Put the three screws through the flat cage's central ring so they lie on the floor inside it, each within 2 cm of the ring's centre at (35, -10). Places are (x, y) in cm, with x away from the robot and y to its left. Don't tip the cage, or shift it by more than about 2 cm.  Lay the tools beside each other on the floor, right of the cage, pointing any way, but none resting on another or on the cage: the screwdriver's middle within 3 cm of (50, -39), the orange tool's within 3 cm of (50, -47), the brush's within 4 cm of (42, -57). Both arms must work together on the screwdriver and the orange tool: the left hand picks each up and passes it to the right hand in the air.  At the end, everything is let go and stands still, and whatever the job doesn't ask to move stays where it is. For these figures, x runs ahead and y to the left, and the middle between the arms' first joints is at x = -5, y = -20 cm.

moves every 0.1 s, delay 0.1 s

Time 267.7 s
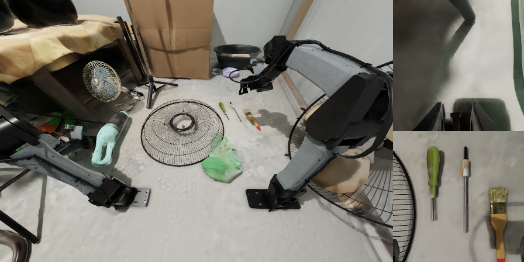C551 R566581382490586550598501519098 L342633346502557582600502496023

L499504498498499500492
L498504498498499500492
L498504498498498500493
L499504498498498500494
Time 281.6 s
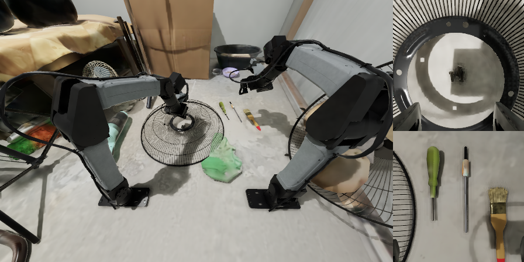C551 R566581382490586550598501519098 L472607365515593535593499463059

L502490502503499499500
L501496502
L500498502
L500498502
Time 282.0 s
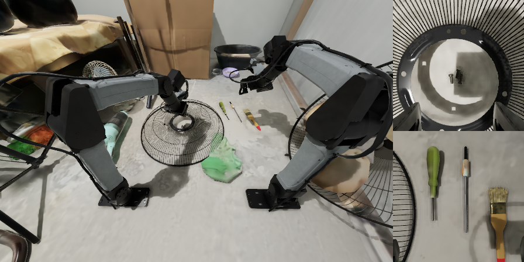C551 R566581382490586550598501519098 L473604365515592537593500463059

L500498502
L500498502
L500498502
L500498502
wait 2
L500502499
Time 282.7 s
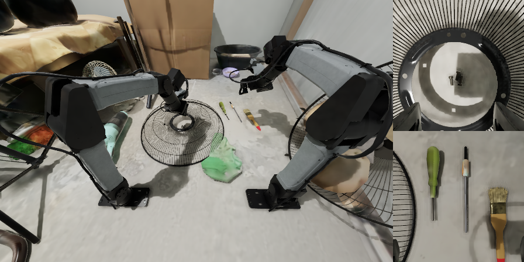C551 R566581382490586550598501519098 L473604366515591538593500463059

L500502499
L500502499
L499502500
L500502500
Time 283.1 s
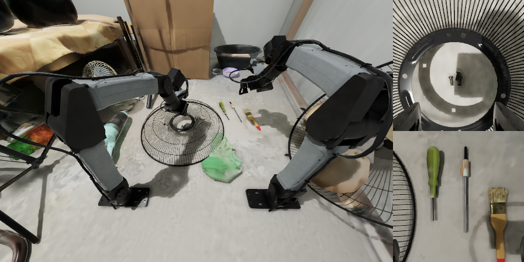C551 R566581382490586550598501519098 L473604366515591538593500463059

L500502499
L500502499
L500502500
L500502500
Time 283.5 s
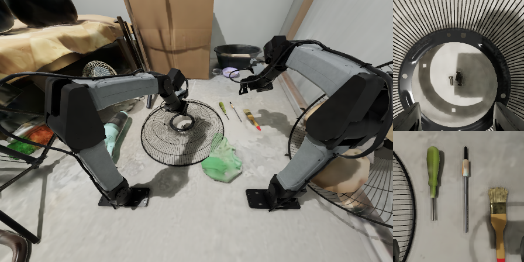C551 R566581382490586550598501519098 L473604366515591538593500463059

hold
hold
hold
hold
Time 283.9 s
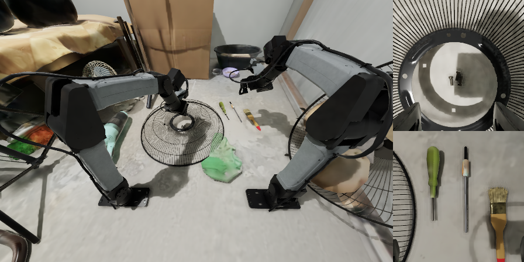C551 R566581382490586550598501519098 L473604366515591538593500463059

done
